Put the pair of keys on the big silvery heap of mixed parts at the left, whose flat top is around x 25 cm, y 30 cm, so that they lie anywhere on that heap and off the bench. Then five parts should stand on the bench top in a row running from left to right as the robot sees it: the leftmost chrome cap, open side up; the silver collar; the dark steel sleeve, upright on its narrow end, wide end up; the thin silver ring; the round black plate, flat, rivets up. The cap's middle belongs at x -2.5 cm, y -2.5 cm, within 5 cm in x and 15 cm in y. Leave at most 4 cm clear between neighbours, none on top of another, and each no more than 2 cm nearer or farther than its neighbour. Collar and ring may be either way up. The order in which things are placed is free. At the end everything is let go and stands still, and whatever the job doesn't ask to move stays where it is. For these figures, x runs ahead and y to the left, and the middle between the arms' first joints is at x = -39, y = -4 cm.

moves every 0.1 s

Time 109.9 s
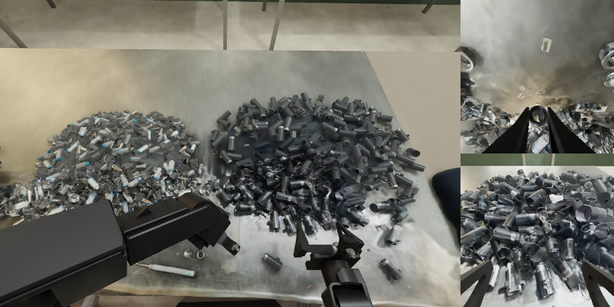C563 R559639273499538593600501501099e571635153 L480655277473594522440501420020e437564248

L503489494502487486490
L504493490502487485490
L508496488502488485490
L509499484500489485490
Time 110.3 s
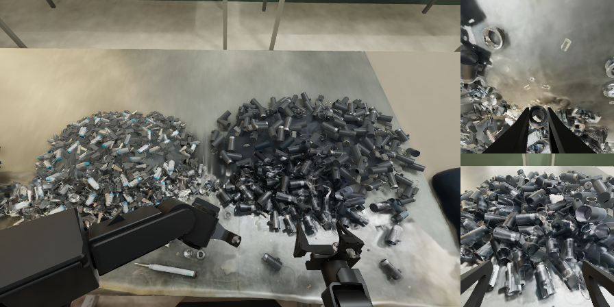C563 R559639273499538593600501501099e571635153 L481652277487596524460518410020e424566244

L509498485501488485490
L508496487501487485490
L507497485501488485490
L508497486501488485490e476522482
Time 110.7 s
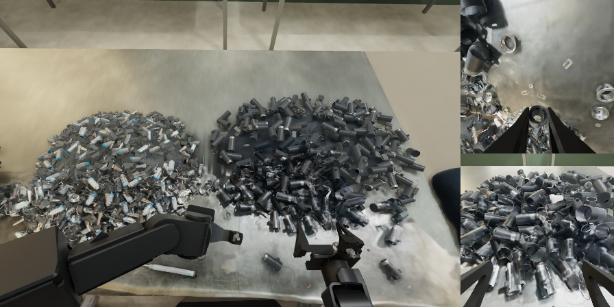C563 R559639273499538593600501501099e571635153 L483652274501596527483526405020e416572239

L508497486502488485490e477523481
L509497488503488485490
L507495488502489486490
L507494489503488485490
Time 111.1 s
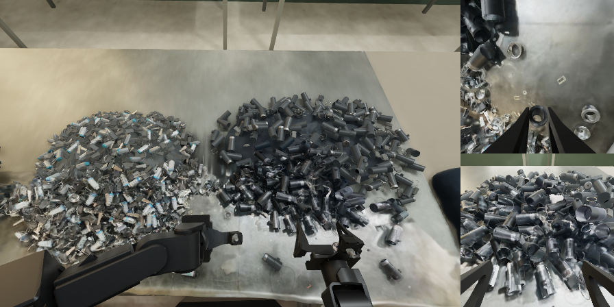C563 R559639273499538593600501501099e571635153 L486652271513594532507532405020e409580232

L507495489503487485490
L506496487502488486490
L507495489503488486490
L507494490503488486490
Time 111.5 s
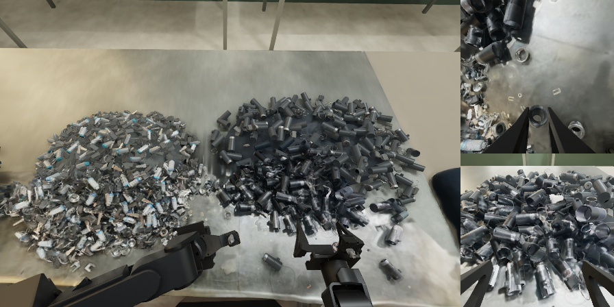C563 R559639273499538593600501501099e571635153 L488652268522589539528533410020e406586226

L506495489503488486490
L506495489503488486490
L506494489502488486490
L506494490503488486490e495525474
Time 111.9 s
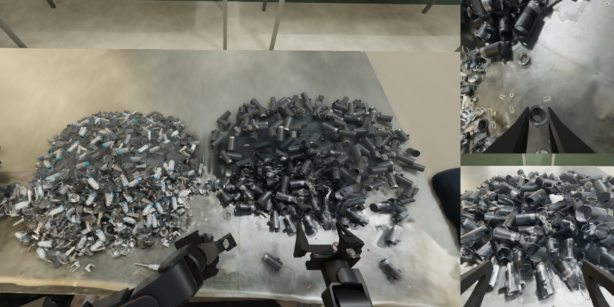C563 R559639273499538593600501501099e571635153 L490651265530582549552529420020e404596217

L505493491504487486490e497525473
L506495489502487485490
L508494489503488485490
L507492492503487485490
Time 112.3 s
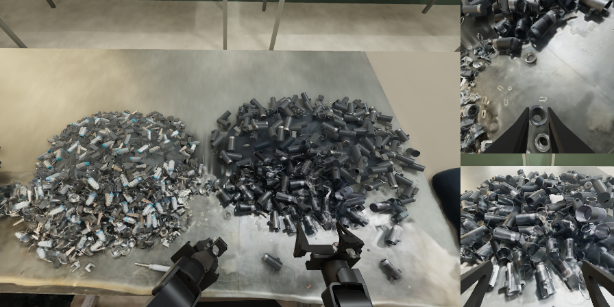C563 R559639273499538593600501501099e571635153 L490652262533573560572522434020e404605208

L510494490502488485490
L511493491503488485490
L508494493504487485490
L507495493503487485490
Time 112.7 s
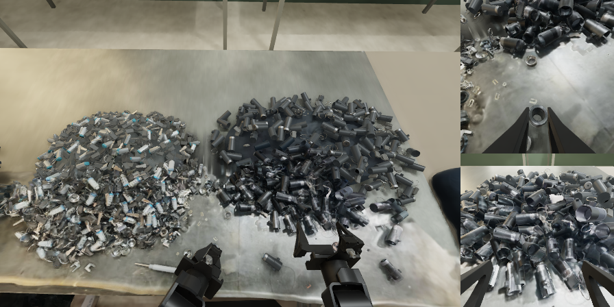C563 R559639273499538593600501501099e571635153 L493652260534563569586510449020e407613199

L507500492502489488490
L507503493502491489490
L504506496501495494490
L499509499499497498490
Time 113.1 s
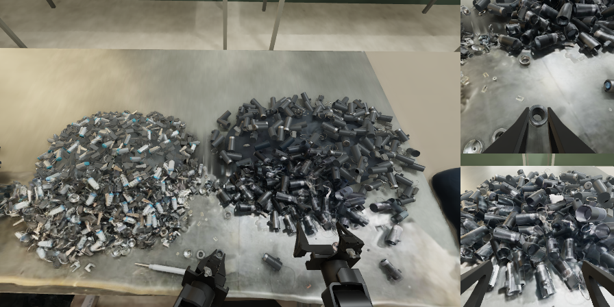C563 R559639273499538593600501501099e571635153 L496653257535557574590501457020e411619192

L496509504
L496510503
L497511501
L497511501
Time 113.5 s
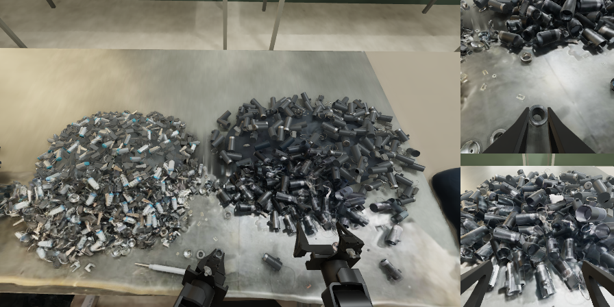C563 R559639273499538593600501501099e571635153 L496655257534557575591501458020e411620192

L497511501
L497507501
L497504501
L497502502
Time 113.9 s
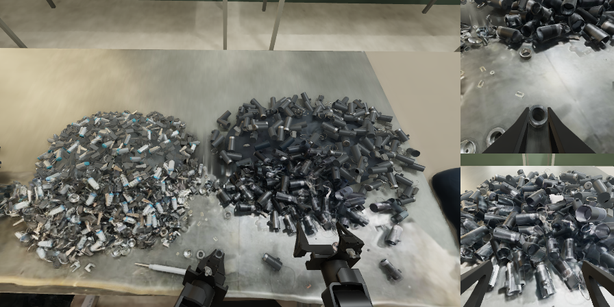C563 R559639273499538593600501501099e571635153 L496657257534557575591501458020e412620191

L497502502
L497502502
L498501501
hold
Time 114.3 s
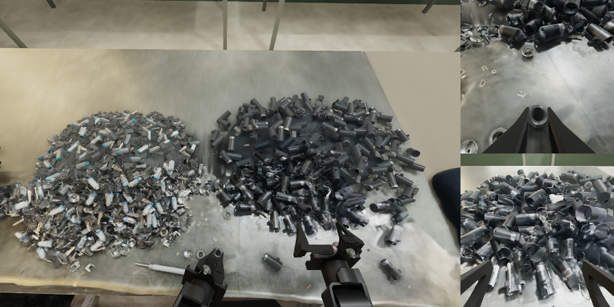C563 R559639273499538593600501501099e571635153 L495657257533557575591501459020e412620191

hold
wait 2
L500500501500500500522
L500500500500500500522
L500500501500500500516
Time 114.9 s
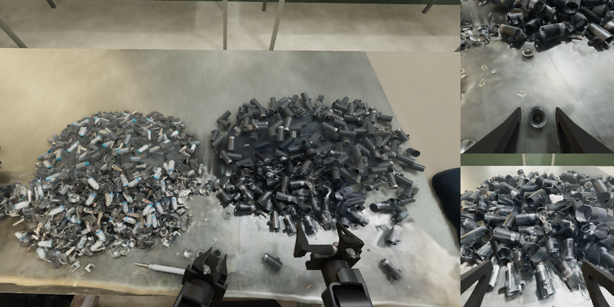C563 R559639273499538593600501501099e571635153 L495658257533557575591500459040e412621191

hold
hold
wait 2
L500487501
L500475502
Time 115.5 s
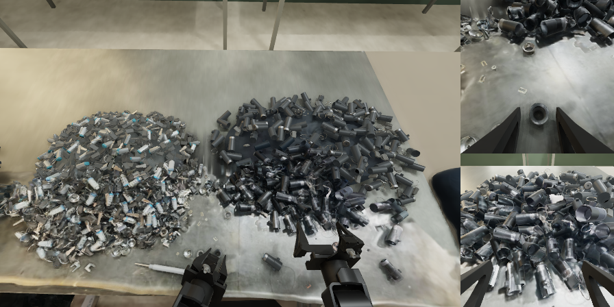C563 R559639273499538593600501501099e571635153 L494658257532561573592500460040e412620192

L504468508498503502500
L509464516496506504500
L509472524494507506500
L510483520491508506500
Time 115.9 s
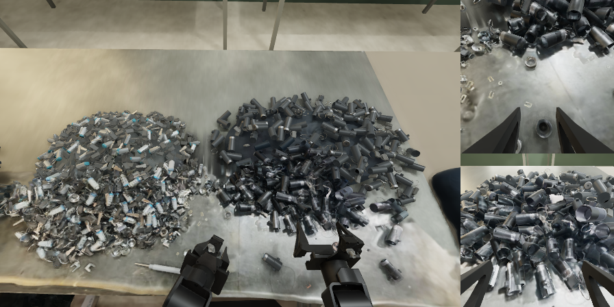C563 R559639273499538593600501501099e571635153 L495650262531571563589501454040e412615202

L509492519490508508500
L508497522489508509500
L505499525489507510500
L503499526489506511500
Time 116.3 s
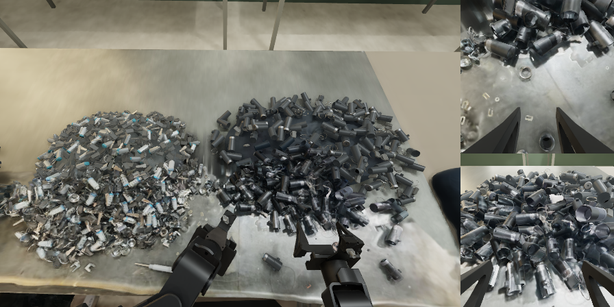C563 R559639273499538593600501501099e571635153 L498649268530583547584501445040e415608213

L504500525489506511500
L505500525489506510500e520480530
L503502524488506511500e521479528
L501503524488505510500
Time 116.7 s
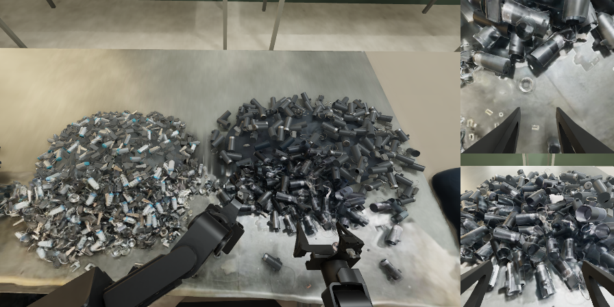C563 R559639273499538593600501501099e571635153 L501650276521595524577499436040e423601226

L498501519494502507500
L496506512499500504500
L497513503500501503500
L498514502499501503500e504493506
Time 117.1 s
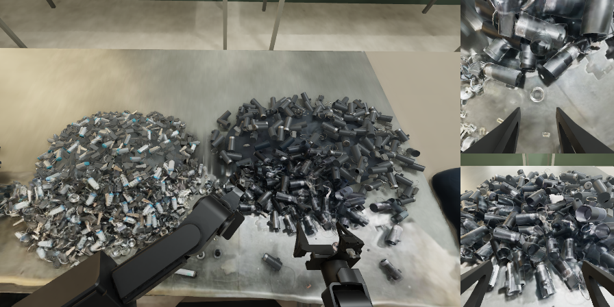C563 R559639273499538593600501501099e571635153 L501650281518596521576500435040e426597230

L500512500e504493507
L498509502500501503500
L499504506
L500505505500501502500
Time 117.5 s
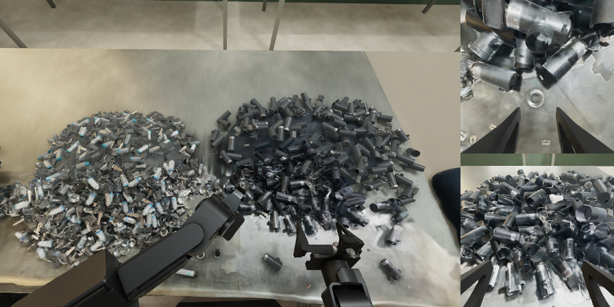C563 R559639273499538593600501501099e571635153 L501656280517597518576499435040e427597231

L500506503
L499504503
L499500502
hold
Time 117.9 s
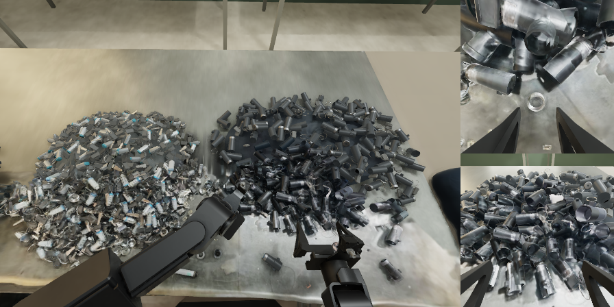C563 R559639273499538593600501501099e571635153 L501657281516597518576499435040e428597231

hold
hold
hold
L500498501
hold
